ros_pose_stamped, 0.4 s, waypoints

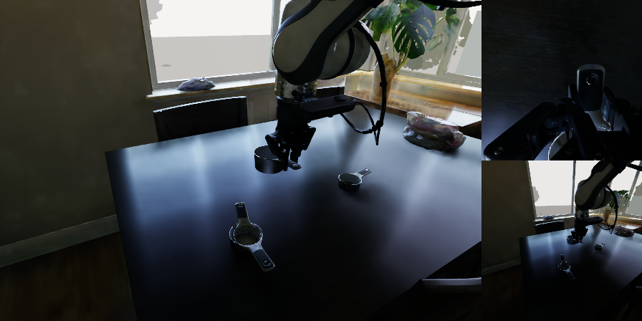R 659 118 130, -1 0 -100, -6 100 0, 27. Camera 207 502 439, 78 -43 -46, -48 -88 0
pose: {position: {x: 0.6588, y: 0.1182, z: 0.1300}, orientation: {x: 0.029, y: -1.000, z: 0.001, w: 0.003}}
gripper: {position: 0.0265}

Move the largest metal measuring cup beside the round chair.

pose: {position: {x: 0.6154, y: -0.0101, z: 0.1289}, orientation: {x: 0.023, y: -1.000, z: 0.002, w: 0.002}}
gripper: {position: 0.0000}
